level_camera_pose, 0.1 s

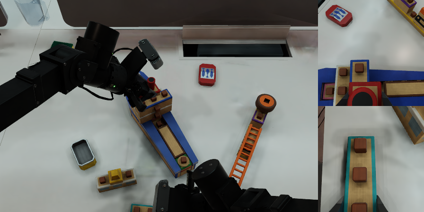R 14 703 185, -69 72 9, 10 -2 99, 31. L -22 548 429, 64 71 29, 44 -4 -90, 31. Camera 719, 0 82 57, 100 0 0
R503676296431572509510498599031 L494637357564571529544496410031

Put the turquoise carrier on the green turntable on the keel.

R504676296431572509510498599000 L495639360563571532547498412000
